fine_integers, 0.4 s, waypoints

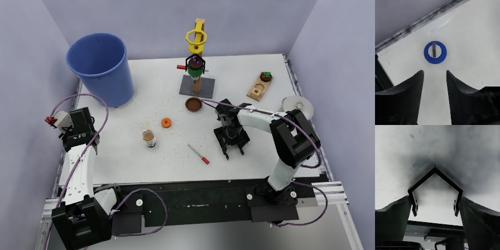R 212 -181 13, -1 0 -100, 28 -96 0, 75. L 227 438 140, 39 66 -65, 86 -52 -1, 35. Camera -158 35 957, 47 -2 -88, -5 -100 0
21225,-18102,1340,-31060,-4461,132,7526,22694,43834,14036,-21990,-12364,-10098,3460

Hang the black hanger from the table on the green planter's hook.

22472,-17267,6046,-31017,-4173,-1332,3466,22694,43834,14037,-21990,-12363,-10098,3494
